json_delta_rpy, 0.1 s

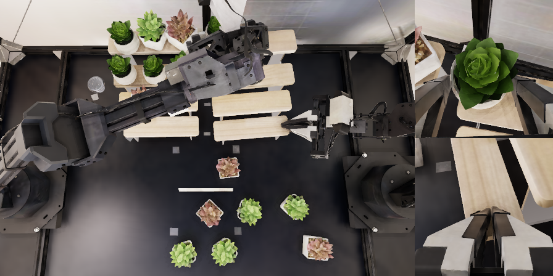R 168 -209 67, 11 86 -49, 99 -13 -1, 0. L 326 -26 218, 68 19 -70, 28 -96 1, 52. Camera -4 -4 713, 21 0 -98, 0 -100 0

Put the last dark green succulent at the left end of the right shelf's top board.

{"left": {"position": {"x": 0.0, "y": 0.3, "z": 0.4}, "grip": 0.49}}
